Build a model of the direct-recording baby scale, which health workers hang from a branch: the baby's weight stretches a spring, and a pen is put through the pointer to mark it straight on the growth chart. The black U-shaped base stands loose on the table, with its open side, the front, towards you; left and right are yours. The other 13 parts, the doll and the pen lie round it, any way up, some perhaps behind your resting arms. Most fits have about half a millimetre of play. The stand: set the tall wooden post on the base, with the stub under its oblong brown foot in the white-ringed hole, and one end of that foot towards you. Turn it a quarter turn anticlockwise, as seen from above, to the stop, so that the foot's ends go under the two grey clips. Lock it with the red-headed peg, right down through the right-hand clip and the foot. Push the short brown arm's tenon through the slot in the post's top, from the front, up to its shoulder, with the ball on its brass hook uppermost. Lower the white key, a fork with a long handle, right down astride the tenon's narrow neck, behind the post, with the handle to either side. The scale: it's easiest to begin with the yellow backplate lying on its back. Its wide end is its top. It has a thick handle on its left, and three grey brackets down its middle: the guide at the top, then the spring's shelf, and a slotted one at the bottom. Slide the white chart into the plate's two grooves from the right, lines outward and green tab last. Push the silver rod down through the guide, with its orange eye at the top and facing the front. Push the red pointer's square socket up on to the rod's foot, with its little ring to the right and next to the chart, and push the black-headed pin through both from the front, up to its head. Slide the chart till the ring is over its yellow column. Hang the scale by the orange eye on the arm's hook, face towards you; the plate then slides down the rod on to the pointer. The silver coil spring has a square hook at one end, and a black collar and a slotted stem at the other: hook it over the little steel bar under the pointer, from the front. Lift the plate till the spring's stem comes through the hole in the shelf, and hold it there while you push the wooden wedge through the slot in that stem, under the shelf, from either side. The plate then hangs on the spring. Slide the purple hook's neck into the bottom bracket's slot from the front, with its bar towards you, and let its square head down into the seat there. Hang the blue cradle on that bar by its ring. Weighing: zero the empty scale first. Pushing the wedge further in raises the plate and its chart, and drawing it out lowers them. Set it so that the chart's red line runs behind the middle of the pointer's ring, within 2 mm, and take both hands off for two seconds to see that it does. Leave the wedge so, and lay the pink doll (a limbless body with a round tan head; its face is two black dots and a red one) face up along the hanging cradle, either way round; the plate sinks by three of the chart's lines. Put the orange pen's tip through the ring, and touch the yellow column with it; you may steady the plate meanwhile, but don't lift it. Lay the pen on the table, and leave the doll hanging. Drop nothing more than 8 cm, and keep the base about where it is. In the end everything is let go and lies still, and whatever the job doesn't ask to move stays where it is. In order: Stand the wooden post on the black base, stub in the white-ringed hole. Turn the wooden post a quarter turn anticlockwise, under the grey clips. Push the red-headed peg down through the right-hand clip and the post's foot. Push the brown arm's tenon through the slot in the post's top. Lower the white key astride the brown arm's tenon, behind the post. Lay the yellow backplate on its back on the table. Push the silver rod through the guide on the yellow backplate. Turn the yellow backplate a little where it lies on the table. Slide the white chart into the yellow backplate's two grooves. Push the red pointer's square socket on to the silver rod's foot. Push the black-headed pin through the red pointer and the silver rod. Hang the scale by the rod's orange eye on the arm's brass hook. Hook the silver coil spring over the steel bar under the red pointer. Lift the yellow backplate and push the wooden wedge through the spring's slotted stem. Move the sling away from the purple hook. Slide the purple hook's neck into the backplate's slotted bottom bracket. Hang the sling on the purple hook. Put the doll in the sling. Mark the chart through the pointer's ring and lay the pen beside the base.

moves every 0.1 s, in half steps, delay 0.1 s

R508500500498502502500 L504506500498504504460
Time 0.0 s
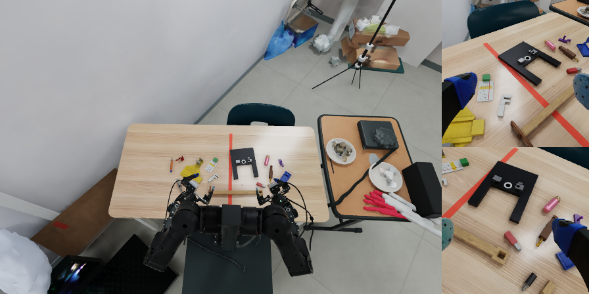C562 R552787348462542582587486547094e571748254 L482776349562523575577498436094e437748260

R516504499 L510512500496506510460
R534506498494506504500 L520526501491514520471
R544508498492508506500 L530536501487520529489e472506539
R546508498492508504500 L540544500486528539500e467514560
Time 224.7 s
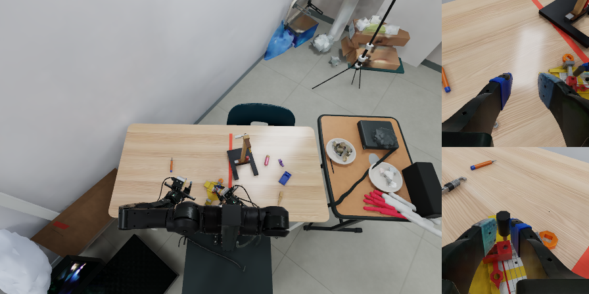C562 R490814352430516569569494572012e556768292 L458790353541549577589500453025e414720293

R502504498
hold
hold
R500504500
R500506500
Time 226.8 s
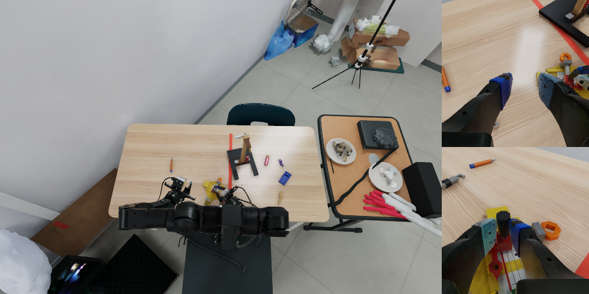C562 R489818353429512570569494572012e550769295 L458790353541549577589500454025e414719293

R502504498
R500504500498500494490
R500502502498500492490
hold
hold
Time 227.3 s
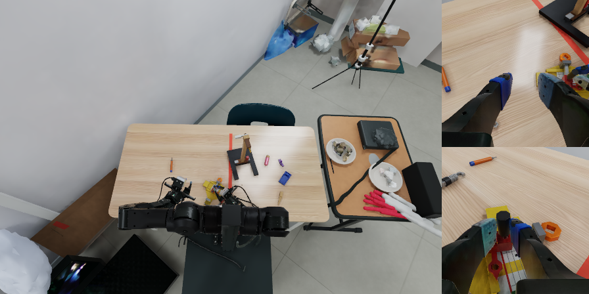C562 R488818354429515569569493572012e550769295 L458790353541549577589500454025e414719293

R502506498
R502510498
R502514500
R498510500
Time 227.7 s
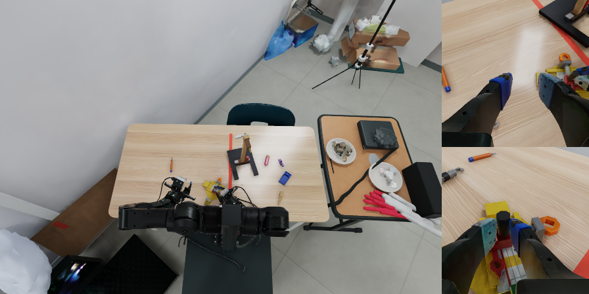C562 R489820353430515570569493572012e550769295 L458790353541549577589500454025e414719293

R498510500
R502514500
R502514500
R504514498496500496490
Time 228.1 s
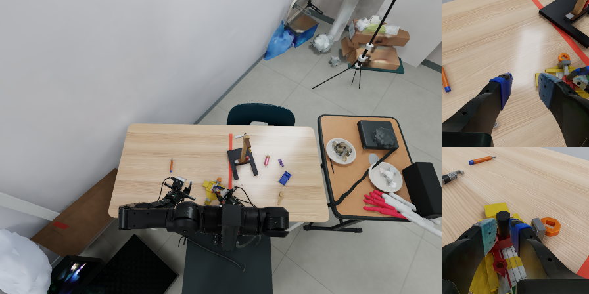C562 R488820354429512570569493572012e547769296 L458790353541549577589500454025e414719293

R504512498496500496490
R504512498
R504512498496500496490
R504512498496502496490
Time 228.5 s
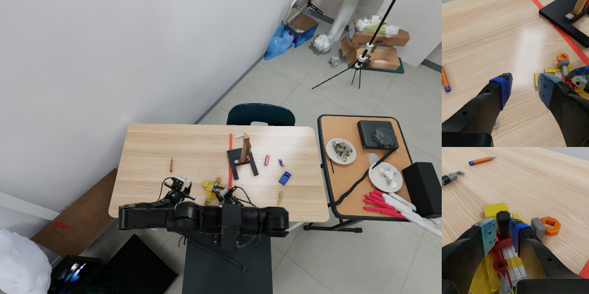C562 R488820354429512569569493572012e547769297 L458790353541549577589500454025e414719293

R504512498496502496490
R500500500500500500490
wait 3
R500500500500500500514
R500500500500500500512
R500500500500500500509
R498492502
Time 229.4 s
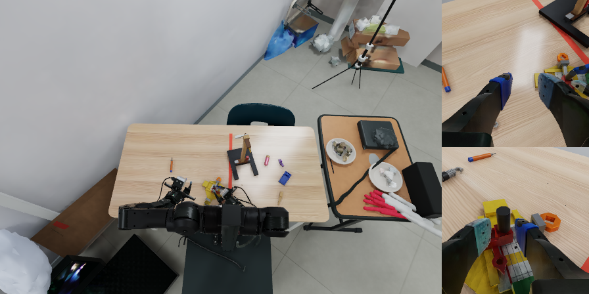C562 R488821354429514569569493572023e547769297 L458790353541549577589500454025e414719293

R498492502
R498494500
R513482479500498500500
R528468459498496498500
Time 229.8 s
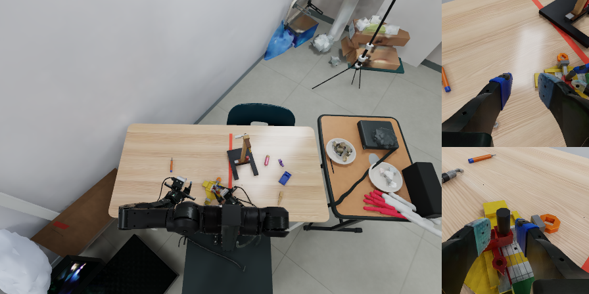C562 R489819352429514569569493572023e550768295 L458790353541549577589500454025e414719293

R528472459498494498500
R496472462496484496519
R476476459492476492519
R470474455490474492510
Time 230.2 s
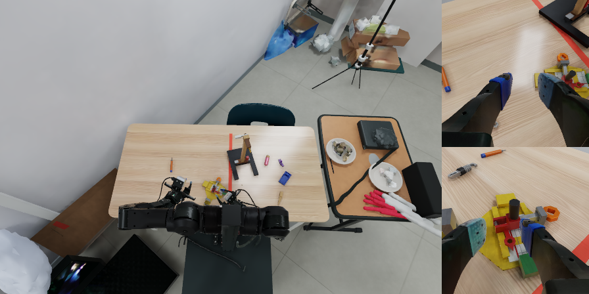C562 R490815343422522559559493580041e562767290 L458790353541549577589500454025e414719293

R474482455488474491500
R483486473494484494500
R485486479496486494500
R487488479494484492500
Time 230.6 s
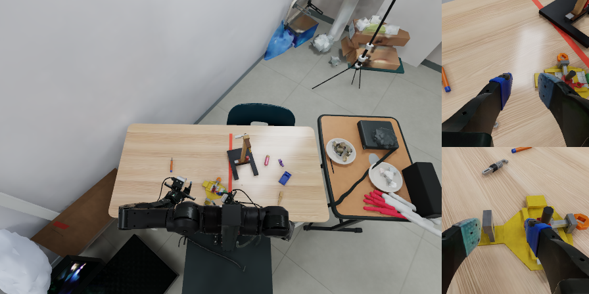C562 R487813337418530549550496587042e566765290 L458790353541549577589500454025e414719293

R485486479496486496500
R487488483496488496500
R493494488498492498500
R494498502e494504494
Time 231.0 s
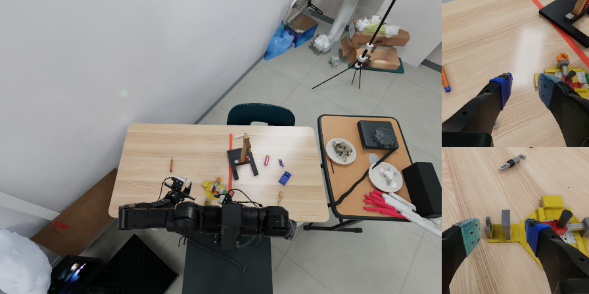C562 R485812333415534540542497591042e567765290 L458790353541549577589500454025e414719293

R494508504e486506493
R494510508
R494512506
R494510506
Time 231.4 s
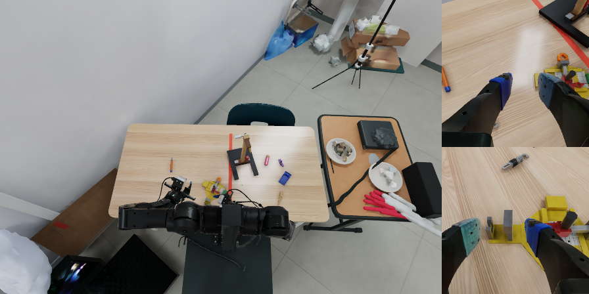C562 R484814333415534540541497591042e566765290 L458790353541549577589500454025e414719293

R496506506
R498500506
R500498504
R500496504
